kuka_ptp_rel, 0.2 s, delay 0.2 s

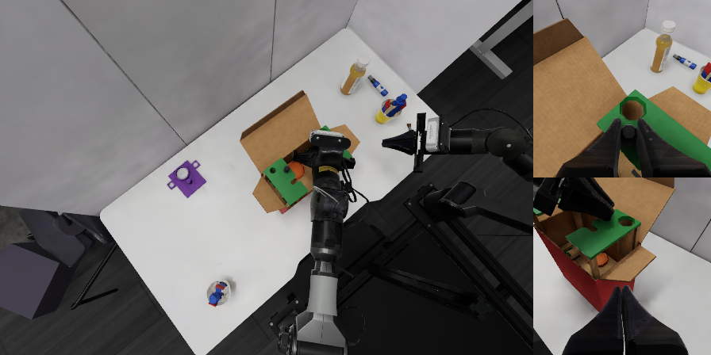R joints 4 52 -43 49 44 -64, 258 -182 305, 65 58 -49, 67 -74 0, 0. L joints -48 99 -90 2 33 0, 363 -52 297, 54 -56 -63, -72 -69 -1, 14. Camera 280 197 948, 15 -13 -98, -62 -78 1

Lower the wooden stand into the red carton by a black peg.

L: PTP_REL {A1 0.10, A2 0.48, A3 3.67, A4 0.37, A5 -4.31, A6 -0.37}
L: GRIP(0.0)
